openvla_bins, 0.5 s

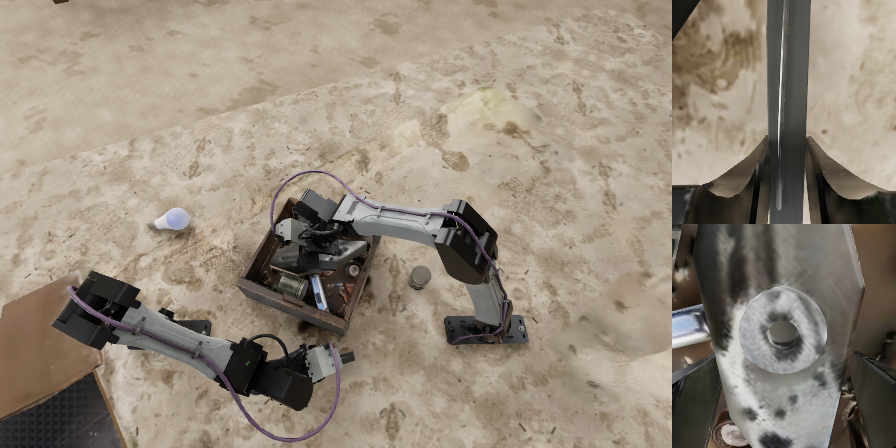R -42 78 936, -43 42 80, -5 -89 45, 86. L -64 346 812, 58 20 79, 31 84 -45, 22. Camera 919, -1 -46 -89

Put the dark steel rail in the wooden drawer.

140 98 65 132 126 136 255 126 93 61 128 128 129 0
